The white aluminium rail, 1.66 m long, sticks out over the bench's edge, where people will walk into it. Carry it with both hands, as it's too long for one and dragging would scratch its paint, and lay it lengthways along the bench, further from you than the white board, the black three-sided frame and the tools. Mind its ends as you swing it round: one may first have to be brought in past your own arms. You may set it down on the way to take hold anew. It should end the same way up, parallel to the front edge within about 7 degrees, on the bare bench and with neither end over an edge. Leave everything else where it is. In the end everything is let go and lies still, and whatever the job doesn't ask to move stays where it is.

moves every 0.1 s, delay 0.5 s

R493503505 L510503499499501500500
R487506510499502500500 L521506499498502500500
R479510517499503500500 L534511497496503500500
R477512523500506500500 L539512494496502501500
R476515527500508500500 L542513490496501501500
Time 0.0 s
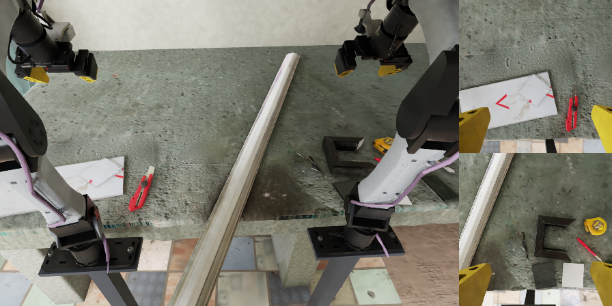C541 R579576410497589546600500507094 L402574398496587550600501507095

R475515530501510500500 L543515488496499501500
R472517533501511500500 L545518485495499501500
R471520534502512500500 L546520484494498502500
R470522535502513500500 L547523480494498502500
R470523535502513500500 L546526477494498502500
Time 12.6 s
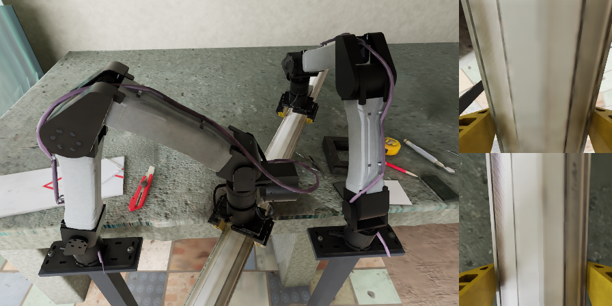C541 R561638453515594530590499457077 L506639337503600507590501457077

R542497497499506501490 L521495510499507500490
R544497498499507501490 L521495513499508500490
R545497499499507502490 L521495515499508501490
R541497501499507502490 L520496514499507500490
R541498502499507502490 L520497517499508500490
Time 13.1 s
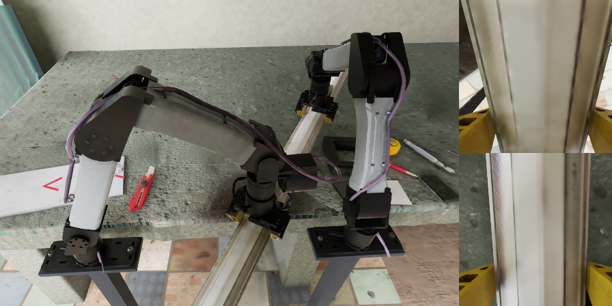C541 R577638454517594529588499452077 L515639341503600507587501452077

R542500504498507502490 L519497520498508500490
R536505503498506502490 L517498517498507501490
R538509503497507503490 L516498519498508500490
R540512501496508504490 L515498521497509500490
R534512502496507504490 L513497518497508500490
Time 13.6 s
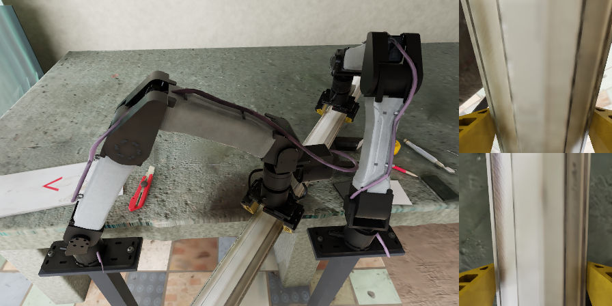C541 R595636454520594529583499444077 L523638347503600507583501444077

R536511502496508504490 L513498522497509500490
R540511500496509503490 L513498525497510499490
R532510499496508503490 L510498520497509499490
R532511500496509504490 L508498525497510499490
R534511500496511504490 L506498530497511499490
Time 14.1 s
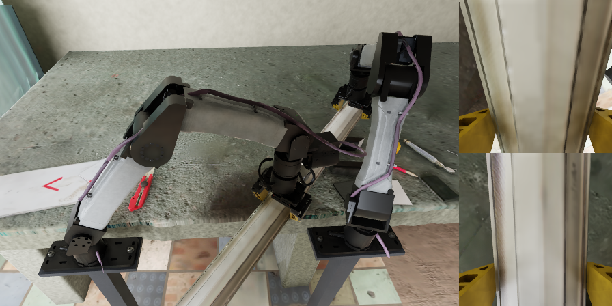C541 R608634457523593529579500438077 L528638356503600507578502438077

R527510500496508504490 L506498523496509499490
R524511499496509504490 L502499526496510499490
R523511497495510504490 L499499528496511499490
R520510498495509503490 L499499525496510499490
R517511498496510504490 L495500528496511499490
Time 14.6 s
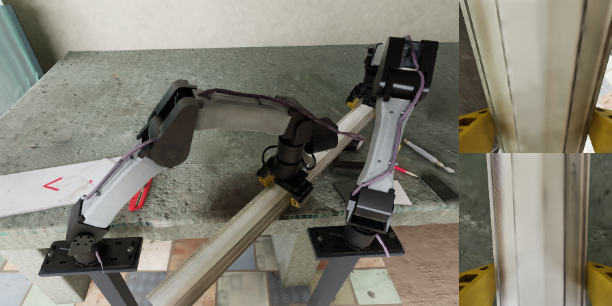C541 R623634460525593527571501430077 L532638369503600507571503429077

R514512496495510504490 L492501528496511499490
R512511495495510504490 L492501525496510498490
R508511495495510503490 L489501527496511498490
R505512494495510503490 L486501526495511498490
R503512494495510503490 L486502524495510498490
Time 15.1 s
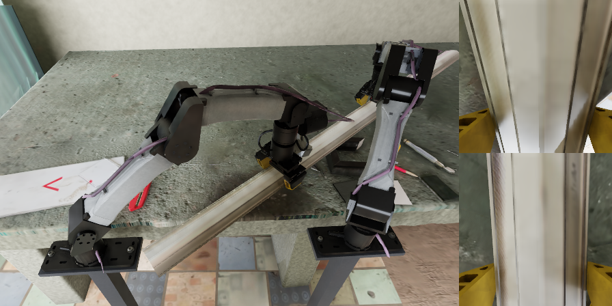C541 R631634463528593524562501422077 L530637383503600507562504422077

R498512495496509503490 L483502525495510498490
R494511495496509503490 L480502524495510498490
R492511494496509503490 L480502522495509498490
R486510495496508503490 L476502521495509498490
R481509496496507503490 L473502519495508498490
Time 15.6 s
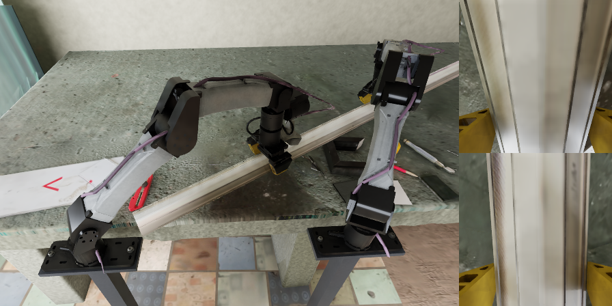C541 R633634464530593520552501415077 L523637397504600507552504415077

R479509495496507503490 L472501517495508498490
R475509493496507504490 L469496515495507498490
R474509492496507504490 L468491514496508497490
R474509490496507504490 L468488513496508496490
R473505489497507504490 L467487511496508495490
